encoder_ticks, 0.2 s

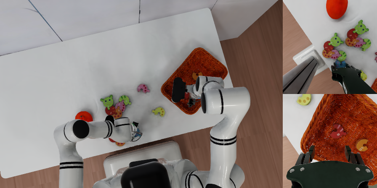R joints 104 69 -53 94 10 21 92, 307 -278 138, 1 0 -100, 93 -36 1, 62. L joints -89 -105 -1 -81 -90 40 27, 208 4 38, -7 -9 -99, 84 -54 -1, 50. Camera 198 -24 1417, 13 -3 -99, -22 -97 0
3232,2834,1448,3114,2165,2287,3095,62,1031,857,2040,1128,1023,2498,2359,50

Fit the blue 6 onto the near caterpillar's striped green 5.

3232,2834,1448,3114,2165,2287,3095,63,1043,845,2046,1144,1030,2488,2365,38
